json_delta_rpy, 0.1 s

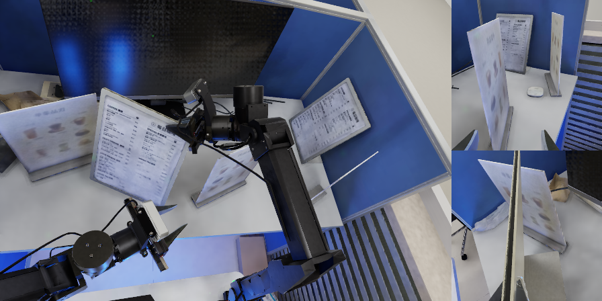R 364 -103 352, 28 85 -44, 84 -44 -31, 5. L 186 -113 257, 42 -91 -3, -91 -42 1, 45. Camera 10 -7 878, 46 -33 -82, -15 -94 30

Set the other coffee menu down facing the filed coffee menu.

{"right": {"position": {"x": 3.8, "y": -13.2, "z": 4.6}, "rotation": {"roll": -0.1, "pitch": -0.1, "yaw": -5.8}, "grip": 0.00}, "left": {"grip": 0.52}}
